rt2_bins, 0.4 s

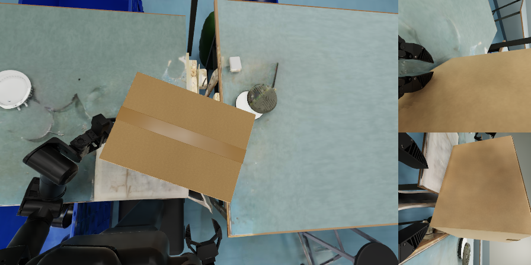R 76 -287 74, 97 18 -14, 18 -98 0, 94. L 496 -6 64, 57 -61 -55, -74 -67 -2, 16. Camera 304 -200 857, 16 -11 -98, -2 -99 11

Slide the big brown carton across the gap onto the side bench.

0 128 128 128 128 128 128 0 119 115 128 127 128 126 203
